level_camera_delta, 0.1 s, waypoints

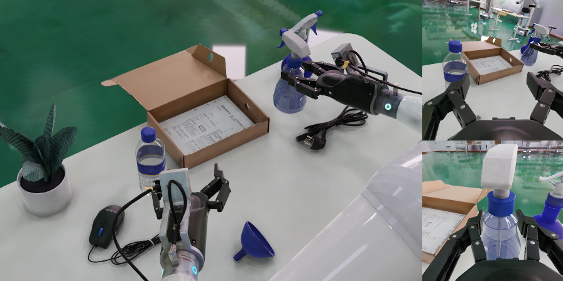R 193 934 1154, -75 15 64, 65 1 76, 53. L -37 869 770, 5 18 98, 98 -20 -1, 89. Camera 1050, 0 72 70, 100 0 0

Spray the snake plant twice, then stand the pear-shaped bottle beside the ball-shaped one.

R497505501500500501460 L499500500500501501501
